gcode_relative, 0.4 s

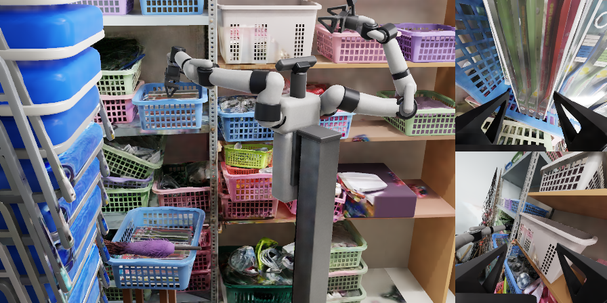R 103 -193 915, 88 43 20, 36 -88 31, 89. L 679 199 556, 33 5 -94, -84 48 -27, 79. Base. Camera -1289 1221 1061, 78 -53 -34, -56 -83 0

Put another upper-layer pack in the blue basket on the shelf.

T2 G91 G1 X-12.5 Y6.9 Z53.5 A-2.6 B-4.6 C-0.1 S79.0
M100 (base) 0.0 0.0 -0.1
